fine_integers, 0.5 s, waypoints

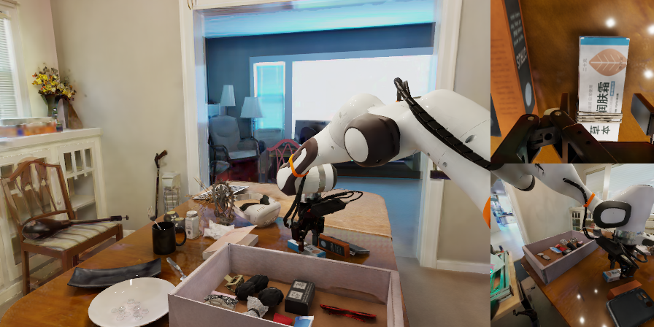R 520 -512 30, -4 0 -100, 44 90 -2, 65. Camera 197 548 539, 47 -86 -19, -88 -48 -1
52038,-51172,2967,-7038,-30201,130,6461

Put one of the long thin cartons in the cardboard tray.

52772,-51518,2107,-7213,-30553,-4,6390
